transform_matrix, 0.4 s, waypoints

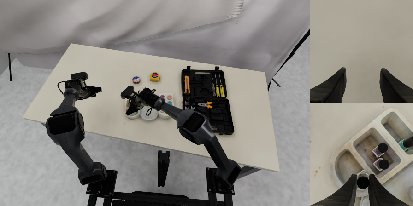R 372 140 84, 29 32 -90, 75 -66 1, 14. L 414 386 136, 36 9 -93, 24 -97 0, 39. Camera -132 15 962, 51 1 -86, 0 -100 -2
right matrix: 0.594 0.751 0.288 0.372 0.680 -0.660 0.319 0.140 0.430 0.007 -0.903 0.084; gripper: 0.014
left matrix: 0.901 0.243 0.360 0.414 0.224 -0.970 0.093 0.386 0.372 -0.003 -0.928 0.136; gripper: 0.039

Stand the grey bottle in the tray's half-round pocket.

right matrix: 0.602 0.749 0.276 0.371 0.685 -0.663 0.302 0.136 0.409 0.007 -0.912 0.077; gripper: 0.000
left matrix: 0.904 0.238 0.354 0.414 0.218 -0.971 0.097 0.385 0.367 -0.011 -0.930 0.136; gripper: 0.040
